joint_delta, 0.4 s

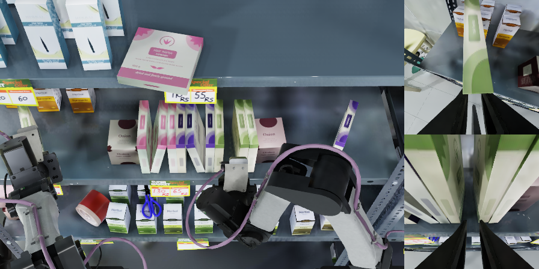R joints 67 121 40 36 61 40, 274 -33 28, 94 -2 -35, -1 -100 3, 20. L joints 27 50 18 -8 7 6, 254 419 121, 73 25 -63, 31 -95 -1, 21. Camera -340 44 1103, 56 0 -83, 0 -100 0

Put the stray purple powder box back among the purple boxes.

R535386421368523608508 L254357532259244306488
